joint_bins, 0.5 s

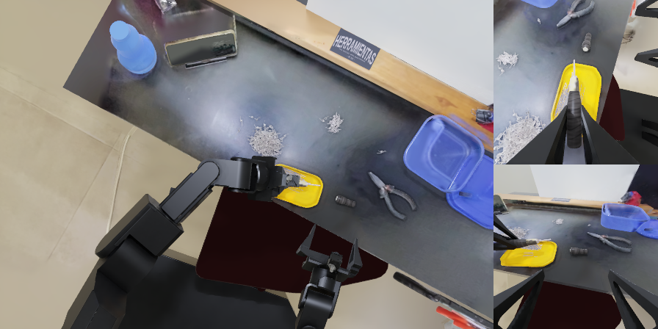R joints 5 6 -1 -105 -5 0 33, 438 -236 60, 93 0 -38, 0 -100 1, 99. L joints 44 1 -32 53 24 -51 -54, 523 -83 45, 14 -62 -77, -98 -22 0, 19. Camera 454 -13 1474, 6 2 -100, 32 -95 0

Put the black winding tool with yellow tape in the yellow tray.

128 128 128 128 128 128 128 252 132 130 115 114 120 129 149 0
